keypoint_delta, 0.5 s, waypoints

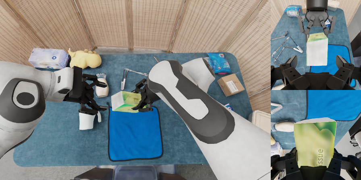R -17 612 191, -69 72 -8, 10 -1 -99, 56. L -127 531 181, 70 71 7, 11 -1 -99, 85. Camera 866, -2 93 36, 100 2 0

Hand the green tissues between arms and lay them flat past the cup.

R494490502499494460491495539 L501503503502501502501499502
